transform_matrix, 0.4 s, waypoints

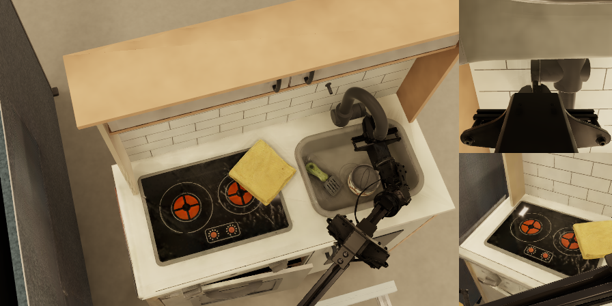R 417 -339 43, 100 5 -2, -5 100 2, 8. Camera -1 47 1123, 36 -8 -93, -21 -98 0
matrix: -0.017 -0.049 0.999 0.417 0.022 0.999 0.049 -0.339 -1.000 0.023 -0.016 0.043; gripper: 0.008

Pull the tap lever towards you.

matrix: 0.014 -0.067 0.998 0.436 0.005 0.998 0.067 -0.332 -1.000 0.004 0.015 0.059; gripper: 0.000
